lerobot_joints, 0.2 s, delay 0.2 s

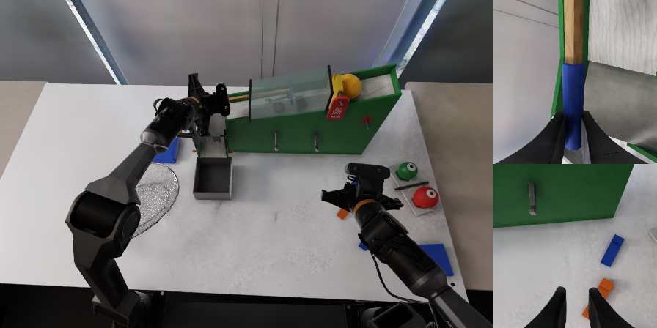R joints 33 64 -42 -36 40 56, 290 -223 214, 69 -6 -72, -8 -100 1, 18. L joints -19 111 -93 7 29 58, 532 158 214, 71 -14 -69, -70 -19 -69, 13. Camera 3 0 875, 46 5 -89, 6 -100 -2
{"right_j1.pos": 32.9, "right_j2.pos": 64.0, "right_j3.pos": -42.3, "right_j4.pos": -36.0, "right_j5.pos": 40.1, "right_j6.pos": 56.2, "right_grip.pos": 18, "left_j1.pos": -19.1, "left_j2.pos": 111.0, "left_j3.pos": -92.7, "left_j4.pos": 7.1, "left_j5.pos": 28.9, "left_j6.pos": 57.5, "left_grip.pos": 14}

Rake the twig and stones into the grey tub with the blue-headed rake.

{"right_j1.pos": 32.9, "right_j2.pos": 64.0, "right_j3.pos": -42.3, "right_j4.pos": -36.0, "right_j5.pos": 40.1, "right_j6.pos": 56.2, "right_grip.pos": 18, "left_j1.pos": -23.3, "left_j2.pos": 117.6, "left_j3.pos": -104.3, "left_j4.pos": 3.0, "left_j5.pos": 32.1, "left_j6.pos": 59.5, "left_grip.pos": 0}
